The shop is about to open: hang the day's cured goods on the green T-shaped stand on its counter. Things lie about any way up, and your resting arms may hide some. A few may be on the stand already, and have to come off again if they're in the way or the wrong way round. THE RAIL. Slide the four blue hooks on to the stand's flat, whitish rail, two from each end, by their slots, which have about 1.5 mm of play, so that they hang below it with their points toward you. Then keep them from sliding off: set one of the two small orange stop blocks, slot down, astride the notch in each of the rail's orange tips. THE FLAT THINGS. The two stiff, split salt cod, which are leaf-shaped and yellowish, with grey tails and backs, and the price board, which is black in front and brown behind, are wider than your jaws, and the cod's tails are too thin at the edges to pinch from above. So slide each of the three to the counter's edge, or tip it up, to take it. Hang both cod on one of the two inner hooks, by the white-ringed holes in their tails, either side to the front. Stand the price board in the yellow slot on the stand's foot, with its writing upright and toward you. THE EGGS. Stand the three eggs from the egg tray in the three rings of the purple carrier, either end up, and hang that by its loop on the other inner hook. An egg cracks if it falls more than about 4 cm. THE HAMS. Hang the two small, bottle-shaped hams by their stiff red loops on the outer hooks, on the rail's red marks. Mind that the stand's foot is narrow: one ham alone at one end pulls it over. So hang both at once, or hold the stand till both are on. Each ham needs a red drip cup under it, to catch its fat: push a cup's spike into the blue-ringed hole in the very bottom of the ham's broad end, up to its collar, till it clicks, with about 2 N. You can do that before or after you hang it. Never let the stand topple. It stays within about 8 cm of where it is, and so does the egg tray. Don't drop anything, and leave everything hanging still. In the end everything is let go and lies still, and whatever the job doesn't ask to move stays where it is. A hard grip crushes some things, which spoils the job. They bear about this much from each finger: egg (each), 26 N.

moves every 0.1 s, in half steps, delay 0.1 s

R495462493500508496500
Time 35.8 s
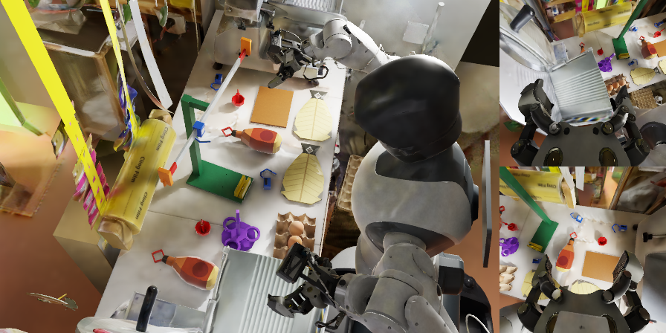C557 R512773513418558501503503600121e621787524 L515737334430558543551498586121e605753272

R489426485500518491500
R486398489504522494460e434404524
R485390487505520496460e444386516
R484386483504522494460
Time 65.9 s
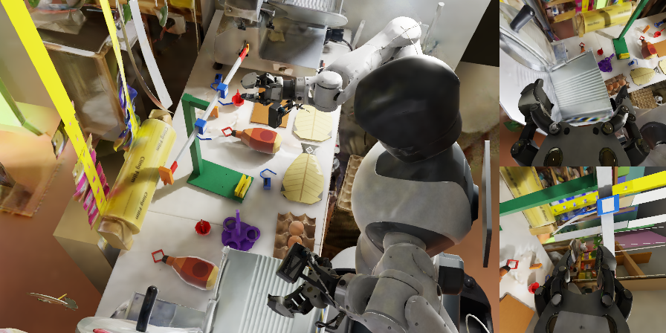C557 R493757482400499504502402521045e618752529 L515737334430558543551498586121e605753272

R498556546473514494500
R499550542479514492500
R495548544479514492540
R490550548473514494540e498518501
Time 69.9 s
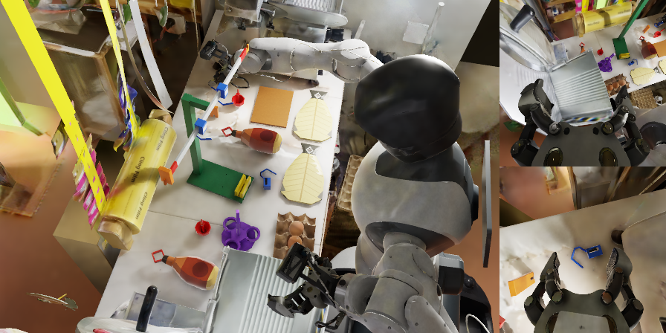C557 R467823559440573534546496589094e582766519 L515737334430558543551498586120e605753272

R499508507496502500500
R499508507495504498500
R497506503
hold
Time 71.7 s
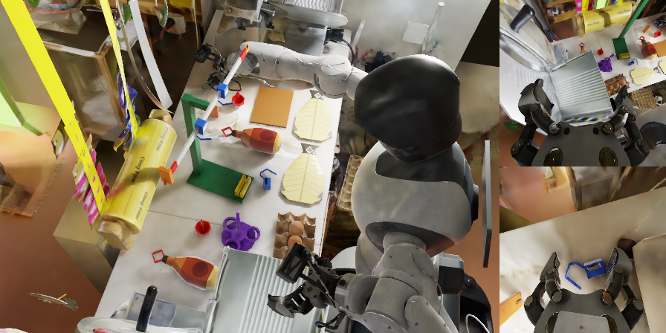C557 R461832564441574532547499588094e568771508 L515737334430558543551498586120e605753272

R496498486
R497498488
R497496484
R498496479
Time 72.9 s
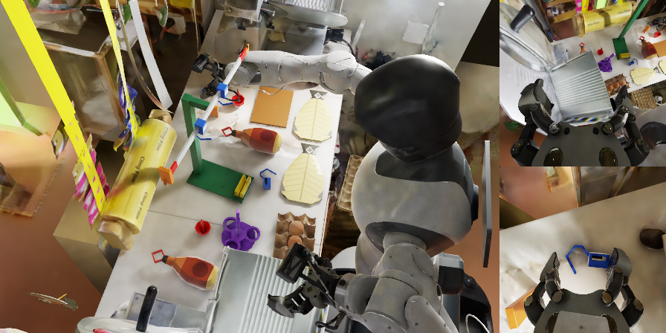C557 R461832551442575532547499588094e574770513 L515737334430558543551498586120e605753272

R527452506500504500460
R537466504499510498460
R539478498498510496464
R534482498497510497483
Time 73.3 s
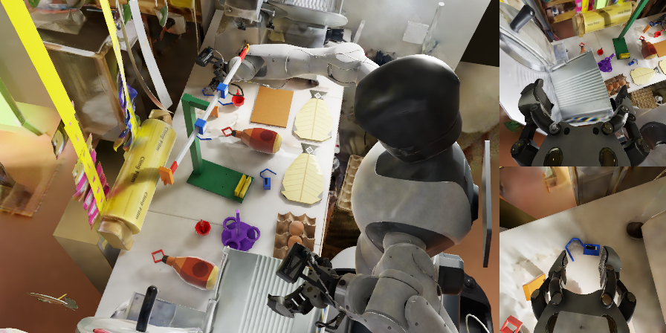C557 R466825552444576534552499586057e578767517 L515737334430558543551498586120e605753272

R528486499498508496494
R515492500
R511494500499502498500e509506505
R516496502499504498500e511508506
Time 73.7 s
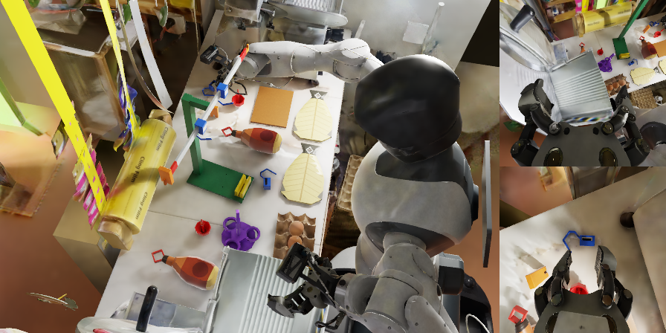C557 R470823551447577536555499583046e582765519 L515737334430558543551498586120e605753272

R514494498497506499500
R513496499
R511492500500502500500
R511492500500504500500
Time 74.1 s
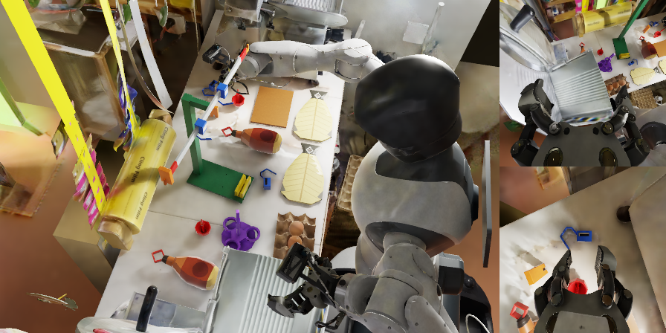C557 R473822551450578536558500581046e584766520 L515737334430558543551498586120e605753272

R511492500499504498500
R506494499
R501496502
hold
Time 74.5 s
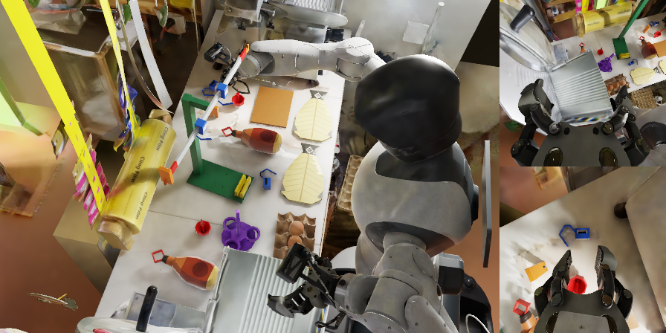C557 R475821551451579537560500580046e584765521 L515737334430558543551498586120e605753272

hold
R484516509502498499500
R468532516501496497500
R470542517
R478538514
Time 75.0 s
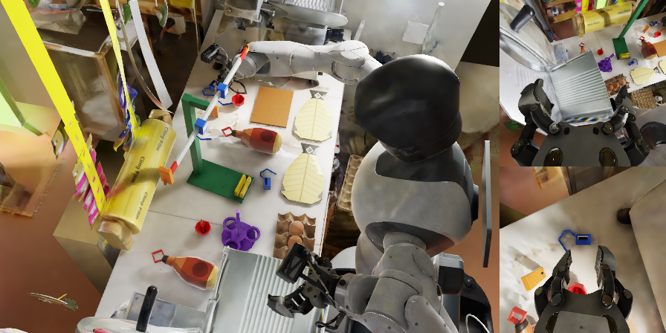C557 R471825553451579536558499581046e580767518 L515737334430558543551498586120e605753272

R485530511
R488524507
R493514503500500500474
R497506499500500500474
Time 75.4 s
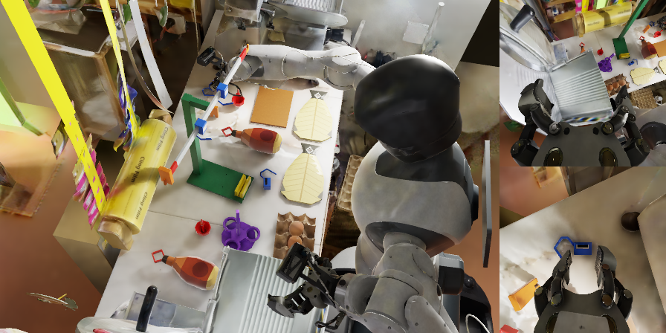C557 R468830555451579536558499581041e575769514 L515737334430558543551498586120e605753272

R500500500500500500484
R500500500500500500487
R500500500500500500487
R500500500500500500487
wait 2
R500480500
R500460500
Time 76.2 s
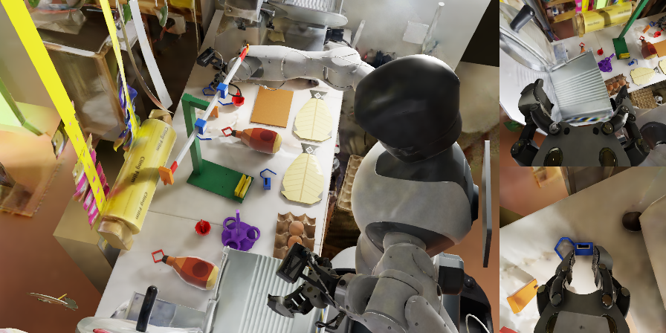C557 R468830555451580536558499581034e575769514 L515737334430558543551498586120e605753272

R498446501
R499446503
R499468503
R499486503
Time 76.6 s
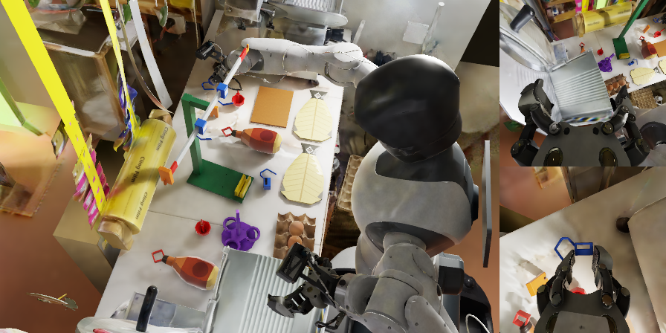C557 R468821555451580536558499581034e576765515 L515737334430558543551498586120e605753272

hold
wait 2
R502470471499488507490
R504440439495476513490
R512440433495474513490
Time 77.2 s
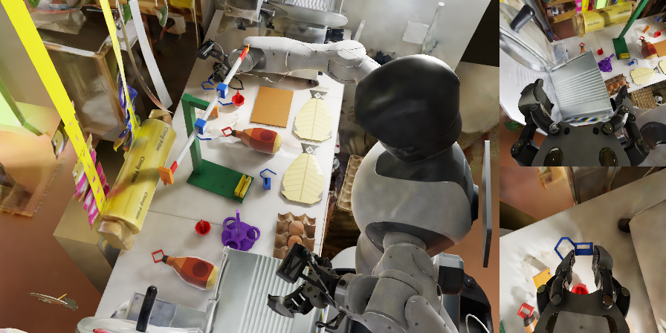C557 R468817551447579532553501585034e579764517 L515737334430558543551498586120e605753272

R519456439498476510490
R521470443499478507490
R525478441502478506490
R529488437503476503490
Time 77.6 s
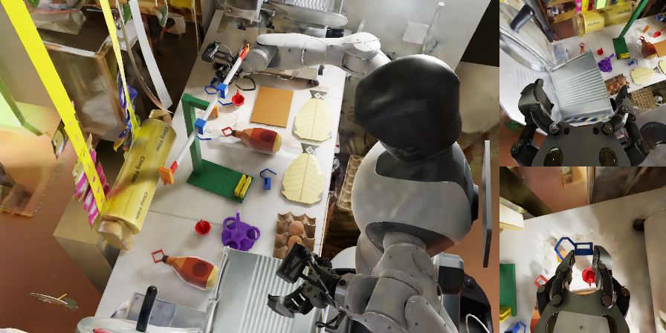C557 R472809536437575520536505593034e591762524 L515737334430558543551498586120e605753272

R530494439503478503490
R535514450504480498490
R538534453505478496490
R538544457504478494490
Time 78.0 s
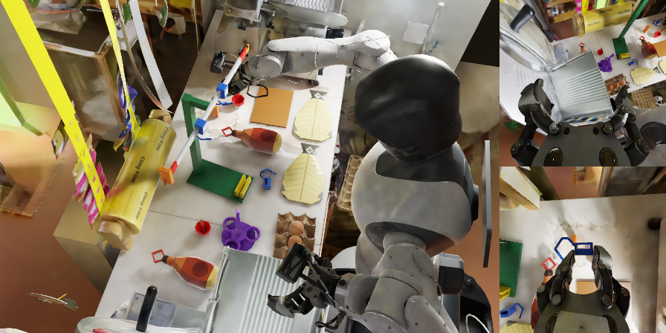C557 R478810526435575513522503598034e597763526 L515737334430558543551498586120e605753272

R537550464503482492490
R532552473501484493490
R527548477501486493490e516522502
R522538486502492495490e512518502
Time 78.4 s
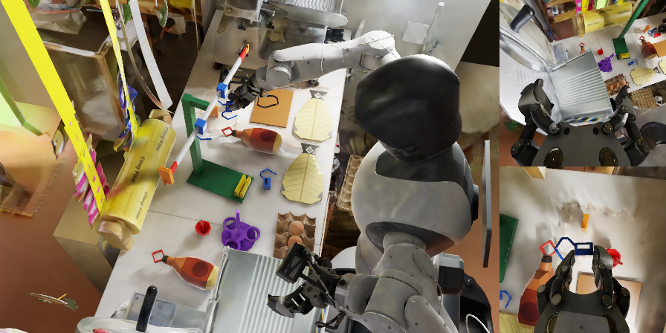C557 R485821518438578506508499600034e602765527 L515737334430558543551498586120e605753272

R512530488499494498490
R507528495
R506528498
R504524498
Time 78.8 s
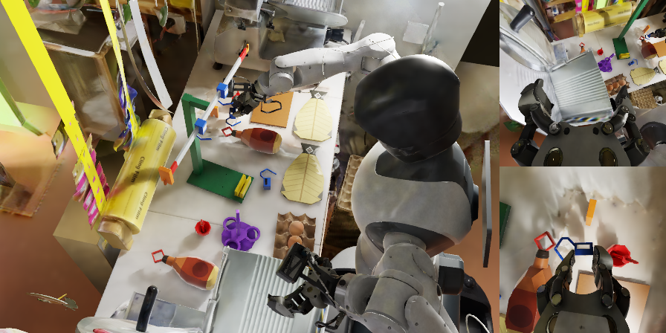C557 R486825517438578504505499600034e603767527 L515737334430558543551498586120e605753272

R504518498
R502512499499498498490
R500512500
R500514500
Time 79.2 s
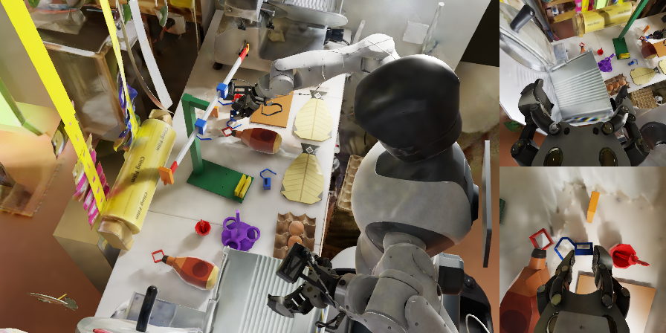C557 R487828516438578503504499600034e603768527 L515737334430558543551498586120e605753272

R502516499
R500514500
R500508500
R499504498
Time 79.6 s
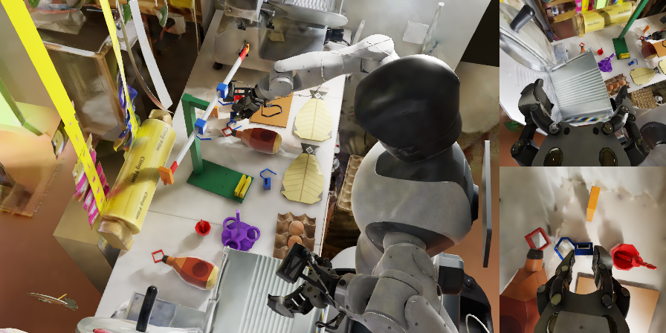C557 R487830517438579503504500600034e603768527 L515737334430558543551498586120e605753272

R500502500500500500514
R500502500500500500513
R500502500500500500509
hold
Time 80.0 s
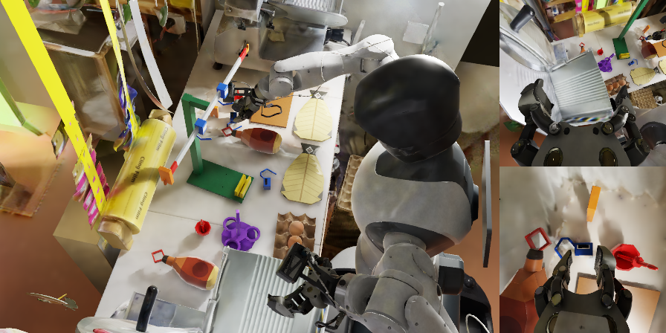C557 R487830516438579503504500600045e604768527 L515737334430558543551498586120e605753272

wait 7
R502496499502500514500
R504492500501500528500
R513498501500498530500
R512496503501498532500
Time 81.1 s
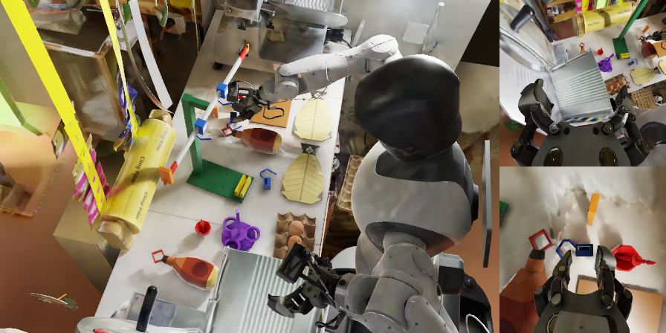C557 R486829516428569503504499600045e608769528 L515737334430558543551498586120e605753272

R513498501501498532500
R515502500500500530500
R514504498500500530500
R513504499502498530500
